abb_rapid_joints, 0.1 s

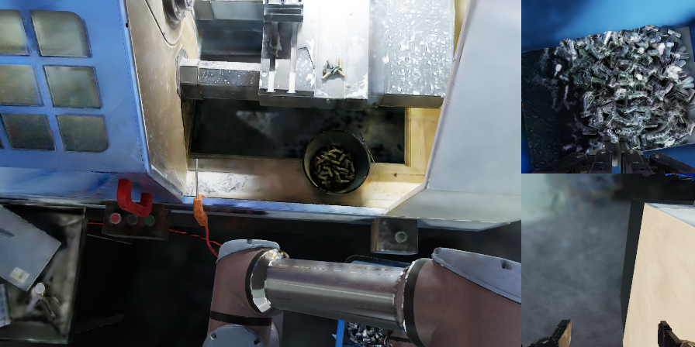R joints 46 -126 110 -95 -70 -41, 376 -438 735, 48 0 -88, -2 100 -1, 87. L joints -3 -42 131 -179 -90 -77, 111 -42 109, 0 0 -100, 26 97 0, 9. Camera 146 307 1351, 22 6 -97, 7 -100 -5
T_ROB_R: MoveAbsJ [45.8,-126.3,110.4,-94.9,-70.5,-41.0], vmax, fine, tool0;
T_ROB_R: g_MoveTo 87.2;
T_ROB_L: MoveAbsJ [-2.8,-42.1,131.3,-179.0,-90.4,-77.2], vmax, fine, tool0;
T_ROB_L: g_MoveTo 9.3;

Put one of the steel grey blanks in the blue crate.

T_ROB_L: MoveAbsJ [-10.1,-29.8,125.2,-185.3,-90.4,-76.7], vmax, fine, tool0;
T_ROB_L: g_MoveTo 0.3;
